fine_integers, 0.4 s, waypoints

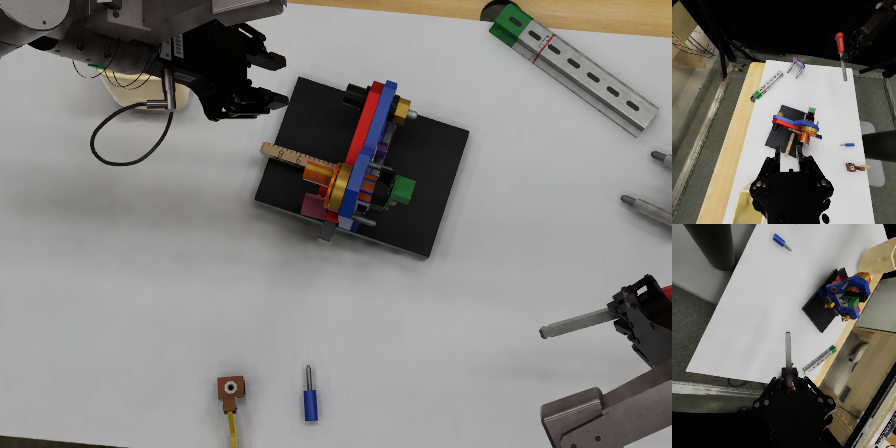R 282 -245 181, 30 23 -93, 80 47 38, 10. L 442 79 241, 9 -66 -75, -99 -17 3, 28. Camera 149 -7 1087, 20 2 -98, 10 -99 0
28190,-24472,18057,14439,25665,5357,958,44246,7903,24086,19670,-16404,7217,2774

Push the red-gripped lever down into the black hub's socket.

35464,-16370,21645,10728,24780,5843,0,44760,3727,22302,18001,-18729,6878,2870
